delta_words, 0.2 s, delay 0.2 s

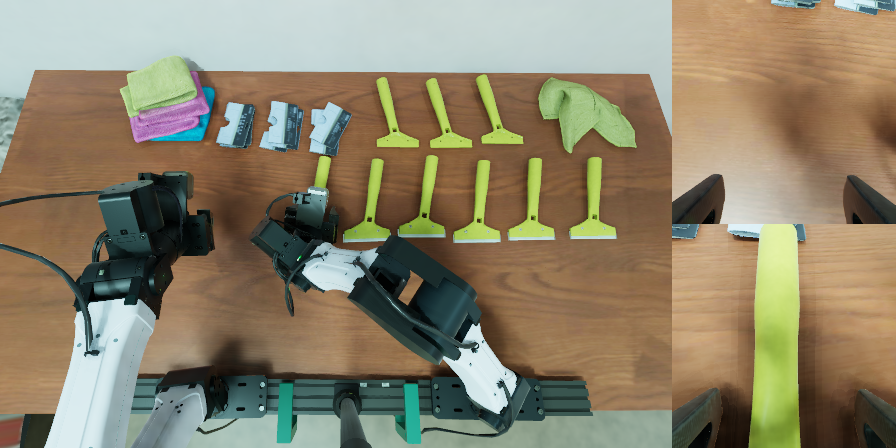R -31 779 315, 17 54 83, 98 -3 -19, 66. L -242 621 232, 0 78 63, 100 0 1, 56. Camera 794, 1 94 34, 100 -1 0

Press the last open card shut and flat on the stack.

R left 11 up 30 away 10 tipleft 1 open 1 L right 0 open 1
